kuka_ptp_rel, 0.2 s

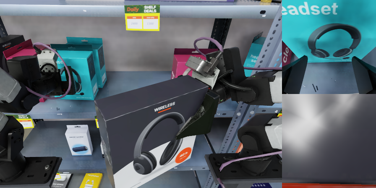R joints 35 40 11 0 -80 -26, 26 -89 155, -46 89 -8, 89 46 -2, 62. L joints -6 74 4 59 0 -1, 319 275 97, 98 -11 -19, -11 -99 2, 87. Camera -256 -4 424, 84 -3 -55, -3 -100 1

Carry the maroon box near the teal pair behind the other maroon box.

R: GRIP(20.5)
L: PTP_REL {A1 6.51, A2 2.82, A3 -0.25, A4 5.44, A5 -0.25, A6 0.47}
L: GRIP(87.0)
